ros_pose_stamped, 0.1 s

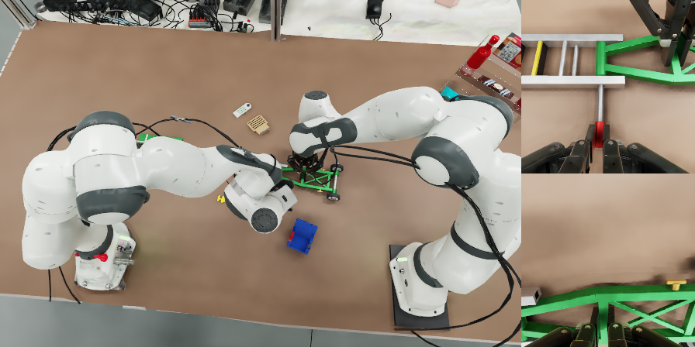R 299 -133 21, -39 -2 -92, -13 -99 8, 11. L 209 -26 19, 49 -7 -87, -13 -99 1, 11. Camera -186 -4 1162, 39 2 -92, 8 -100 1
right_pose: {position: {x: 0.2985, y: -0.1329, z: 0.0212}, orientation: {x: 0.978, y: -0.071, z: -0.196, w: 0.025}}
right_gripper: {position: 0.0108}
left_pose: {position: {x: 0.2088, y: -0.0257, z: 0.0186}, orientation: {x: 0.964, y: -0.064, z: 0.256, w: 0.020}}
left_gripper: {position: 0.0114}

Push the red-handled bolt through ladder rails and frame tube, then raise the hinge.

right_gripper: {position: 0.0005}
left_pose: {position: {x: 0.2243, y: -0.0281, z: 0.0178}, orientation: {x: 0.964, y: -0.066, z: 0.258, w: 0.018}}
left_gripper: {position: 0.0000}
